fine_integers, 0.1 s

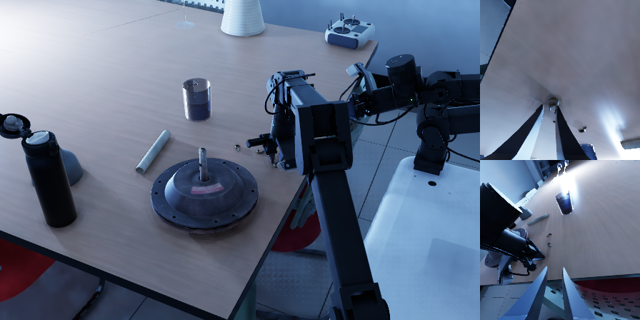R 239 -255 113, 90 20 -39, 4 -92 -39, 20. L 336 -138 13, 16 -15 -97, 70 71 1, 19. Camera -35 769 734, 37 -71 -60, -89 -46 0
23930,-25455,11280,-23407,2584,-14805,2043,33591,-13819,1331,11106,27077,-1185,1889

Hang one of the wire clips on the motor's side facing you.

23926,-25446,11270,-23406,2580,-14803,2052,33426,-13734,712,11160,27208,-1093,0
